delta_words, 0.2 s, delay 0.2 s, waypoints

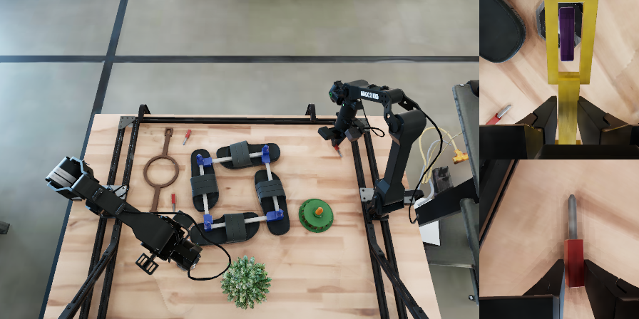R 371 1038 558, -6 94 -34, -90 -20 -39, 13. L -210 925 159, -11 99 7, -59 -1 -81, 14. Camera 1054, 0 90 43, 100 0 0

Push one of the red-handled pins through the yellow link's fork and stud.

R right 1 up 3 near 2 ccw 1 close 13 L right 0 tipaway 0 close 14
